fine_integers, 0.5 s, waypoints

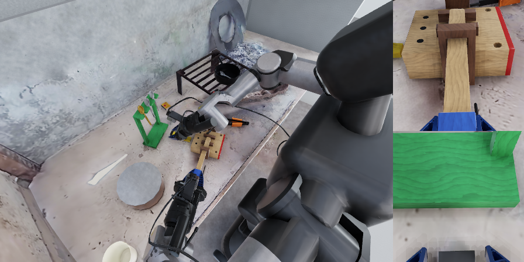R 527 95 18, 63 29 -72, 41 -91 -1, 42. L 282 184 69, 39 -86 -32, -91 -41 0, 26. Camera 106 382 750, 38 -43 -82, -74 -67 0
52732,9485,1814,-27118,-5814,-10881,4202,28206,18430,6938,17999,-11680,12888,2602

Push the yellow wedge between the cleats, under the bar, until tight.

52766,9550,1531,-27094,-5808,-11049,0,29431,15882,7035,17983,-11643,12909,55
